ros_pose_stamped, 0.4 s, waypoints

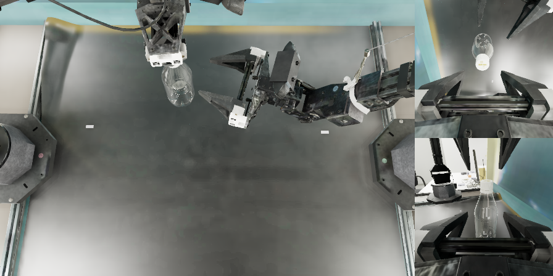R 142 5 163, 28 96 0, 96 -28 1, 67. L 163 76 244, 0 -1 -100, -99 -10 0, 68. Camera -134 0 704, 27 1 -96, 2 -100 -1
right_pose: {position: {x: 0.1416, y: 0.0054, z: 0.1631}, orientation: {x: -0.563, y: -0.428, z: -0.566, w: 0.422}}
right_gripper: {position: 0.0668}
left_pose: {position: {x: 0.1628, y: 0.0756, z: 0.2442}, orientation: {x: 0.742, y: -0.670, z: 0.004, w: 0.001}}
left_gripper: {position: 0.0676}

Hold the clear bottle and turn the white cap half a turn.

right_pose: {position: {x: 0.1558, y: 0.0457, z: 0.1581}, orientation: {x: -0.568, y: -0.433, z: -0.560, w: 0.420}}
left_pose: {position: {x: 0.1647, y: 0.0776, z: 0.2202}, orientation: {x: 0.742, y: -0.671, z: -0.003, w: -0.004}}
